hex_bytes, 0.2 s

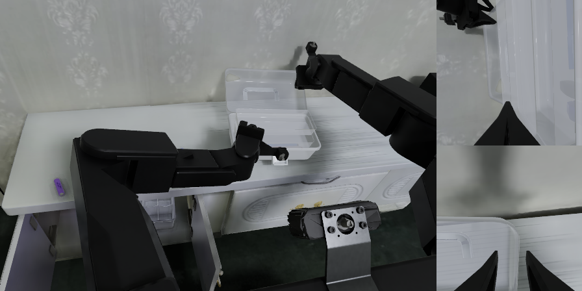R 350 584 836, -6 83 55, 99 -1 12, 33. L 167 585 617, 27 19 95, -4 98 -18, 0. Base. Camera 1022, 9 73 67, 99 -12 0

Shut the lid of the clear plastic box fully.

8008008007FF7F97FAFFF800800800800800800FFF800800800
